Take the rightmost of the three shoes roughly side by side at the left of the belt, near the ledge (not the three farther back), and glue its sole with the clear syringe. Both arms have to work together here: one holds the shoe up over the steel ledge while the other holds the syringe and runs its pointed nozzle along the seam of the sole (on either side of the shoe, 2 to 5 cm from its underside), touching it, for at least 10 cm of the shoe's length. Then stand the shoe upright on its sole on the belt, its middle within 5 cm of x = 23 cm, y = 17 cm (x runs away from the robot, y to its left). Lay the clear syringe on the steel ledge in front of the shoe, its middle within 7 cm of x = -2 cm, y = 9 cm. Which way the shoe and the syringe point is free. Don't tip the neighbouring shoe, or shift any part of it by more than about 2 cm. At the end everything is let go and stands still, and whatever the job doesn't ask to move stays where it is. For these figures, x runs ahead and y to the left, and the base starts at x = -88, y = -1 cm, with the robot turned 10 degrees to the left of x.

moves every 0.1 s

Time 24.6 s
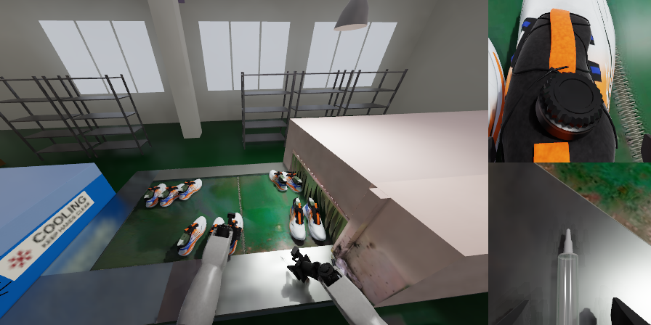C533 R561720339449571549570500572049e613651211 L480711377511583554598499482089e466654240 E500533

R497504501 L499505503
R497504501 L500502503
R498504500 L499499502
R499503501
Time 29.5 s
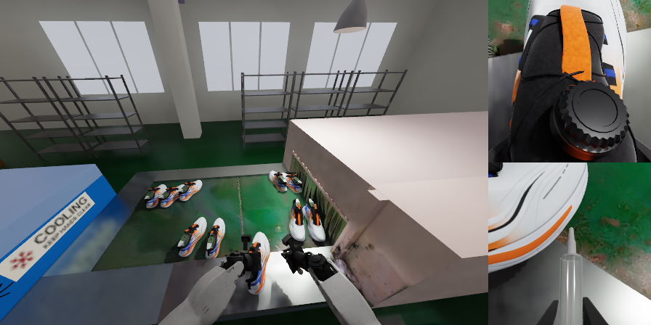C533 R548696340455571555578500563014e606653207 L512694331536582544593467485066e425649222 E500533

R493497501 L500486503503499499490
R494497500 L503484504504499498490e492494505
R497497501 L504486503503499498490e492494506
R498497501 L501487505
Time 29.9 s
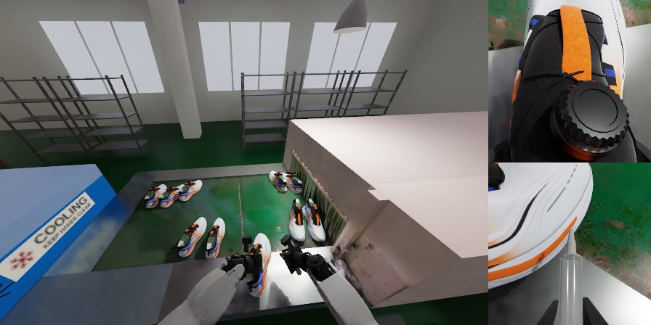C533 R547696340455571555578500563014e605653207 L514694329537582544593466485066e423648223 E500533

R498497501 L497486509503499500490
R498496501 L499485511503499499490
R498496501 L500486510503499499490
R498496500 L501488507
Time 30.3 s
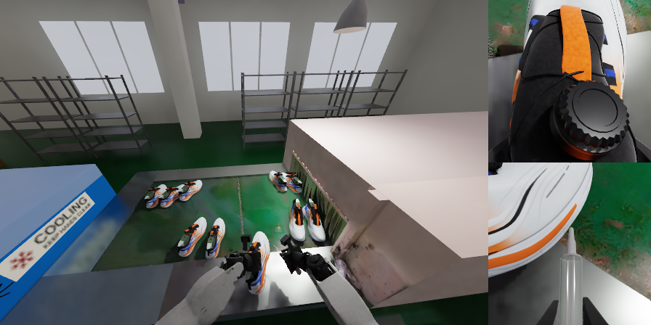C533 R547696340455571555578500563014e605653207 L512692331536581546593467485066e423648223 E500533

R499497500 L502492503
R500498500 L502496500
R500498500
R500498500
R500498500
hold
hold
hold
hold
R500498500
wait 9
R497498499
R494498498
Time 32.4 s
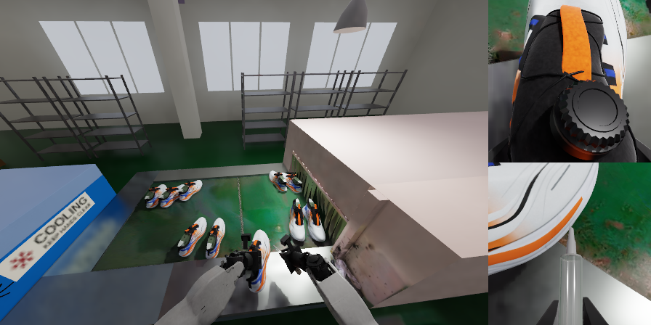C533 R546696340455570555578500563014e605653207 L513691332536581547593467485066e423648224 E500533

R494498498
R493499498
R494499498
R496499499
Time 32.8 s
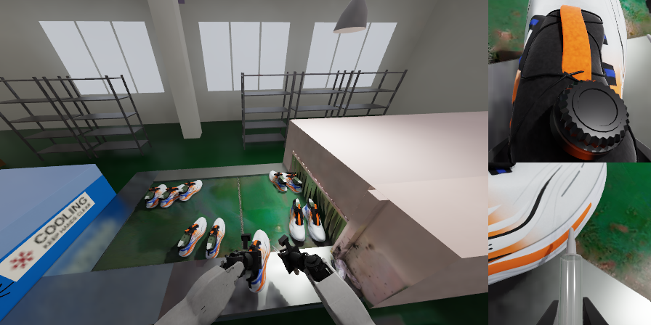C533 R544695339455570555578500563014e603654207 L513691332536581547593467485066e423648224 E500533

R494499499
R494499499
R495500499
R494500500
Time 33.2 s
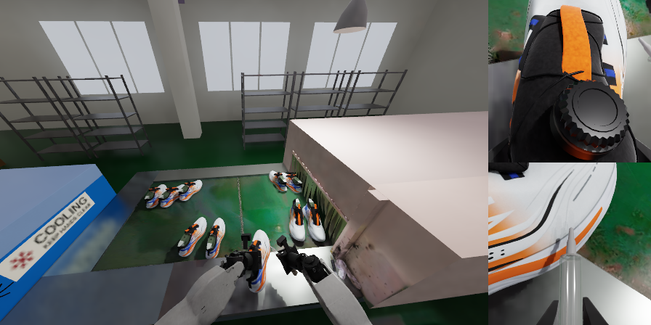C533 R542696339455570555577500563014e602654206 L513691332536581547593467485066e423648224 E500533

R494501501
R495501500
R495501501
R495501502
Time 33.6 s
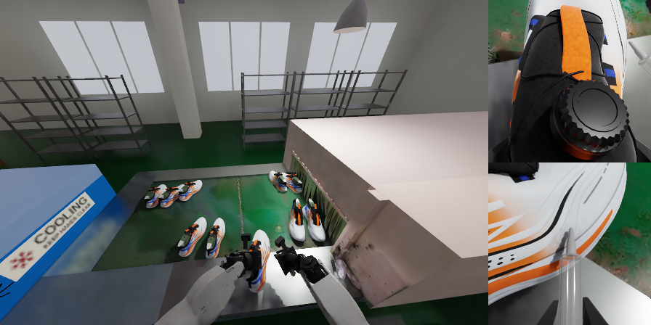C533 R540696339455570555577500563014e601654206 L513691332536581547593467485066e423648224 E500533

R496500503
R494500502
R493500502
R494500501
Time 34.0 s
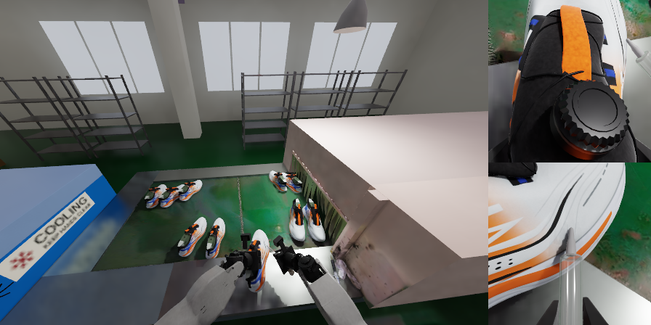C533 R538697340455570555578500563014e600655207 L512691332535581547594468486066e423648224 E500533

R493501501 L502498499
R492502501 L502498499
R500500500 L502498498
R500500500 L504497498
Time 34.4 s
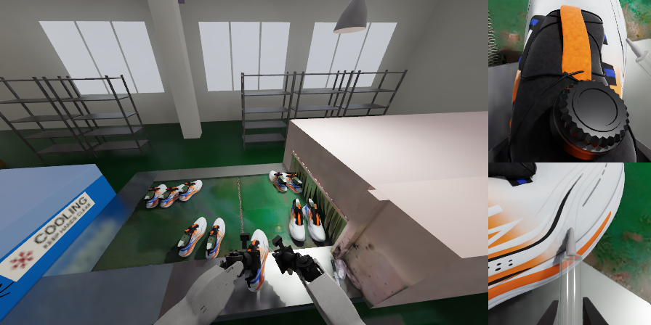C533 R538697340456570556578500563014e599655208 L512691332535581547594468486066e423648224 E500533

L504497498
R498500499 L502497498
L502497499
L502497499
R497501496 L502497499
R496501493 L502497499
R496501489 L502497499
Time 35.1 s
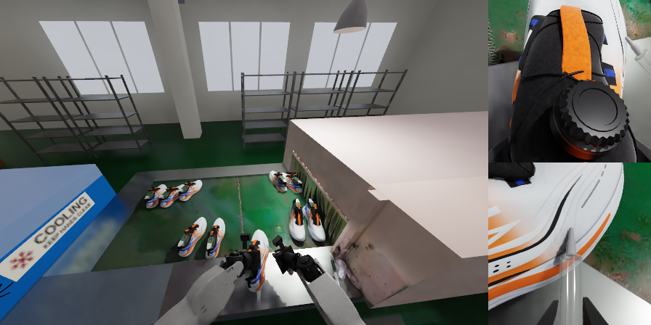C533 R538697340456570556578499562014e599655207 L512691332535581547594468485066e423648224 E500533

R496500485 L501497500
R494501482 L500498500
R491502479 L499498502
R488503478 L497498504
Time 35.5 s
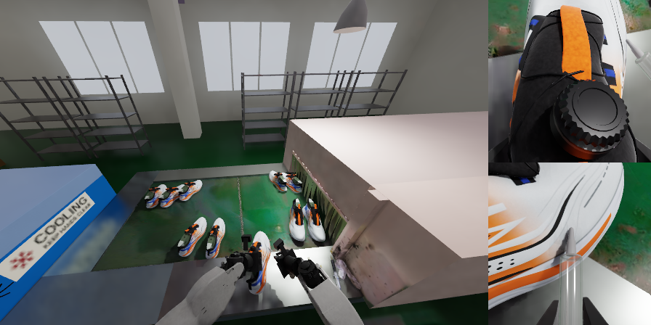C533 R539697337458570558579496561014e599654203 L513692330537581545593467485066e423648223 E500533

R486503477498498502490 L497497505
R485503477498498502490 L497497505
R485503475497498502490 L498497504
R484503475497498502490 L498497504
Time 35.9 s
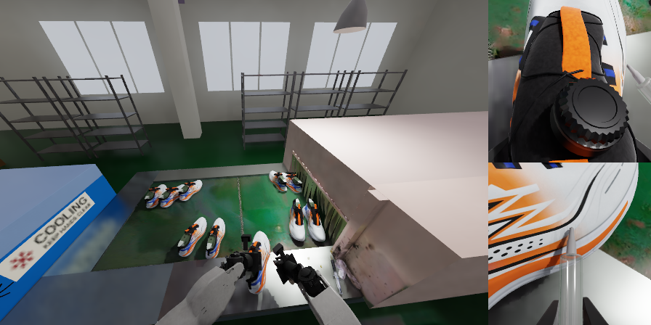C533 R538697331459569559579496561014e599654198 L513692331536581546593467485066e423648223 E500533

R485503476497498502490 L499497503
R487503477497498502490 L499497503
R487502477497498503490 L499497502
R487502476498498502490 L500498502
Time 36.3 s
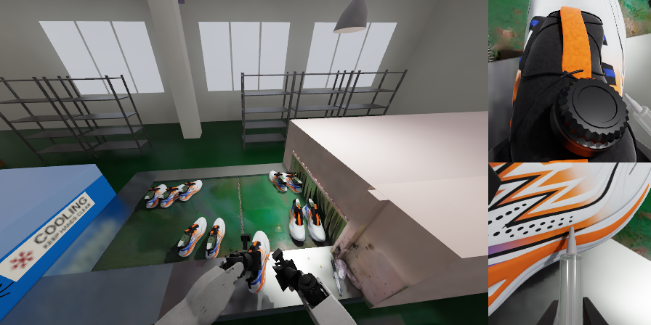C533 R536698326458570558579496561014e599653193 L513691331536581547593467485066e423648223 E500533

R486502477498498502490 L500498501
R487501478498498502490
R488501479498498502490
R488500479498498502490
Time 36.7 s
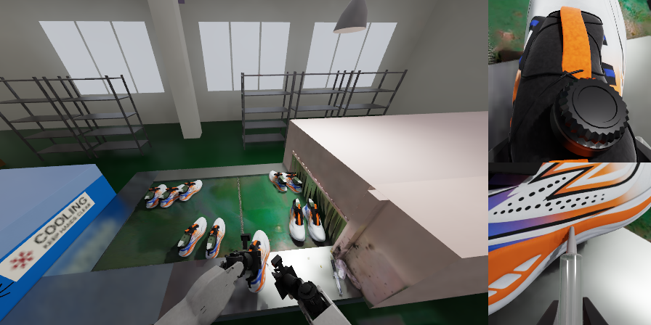C533 R534698320458570558579496561014e599652188 L513691332536581547593467485066e423648224 E500533

R489500479498498502490
R487500477498498502490
R486501476497498503490e494494482 L499498502
R486501478498498502490
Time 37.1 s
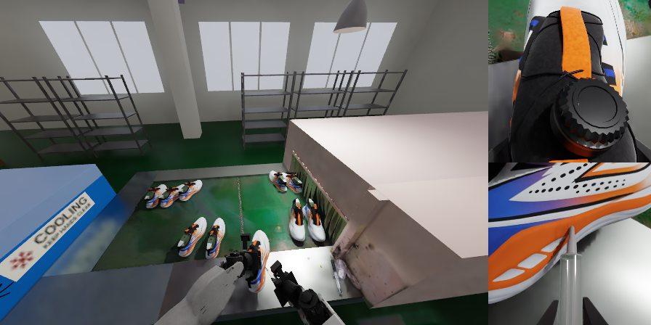C533 R533698315458570558579496561014e599651184 L512691332536581547593467485066e423648224 E500533

R487501479498498502490
R486500479498498503490
R487500478498498503490
R487500478497498502490
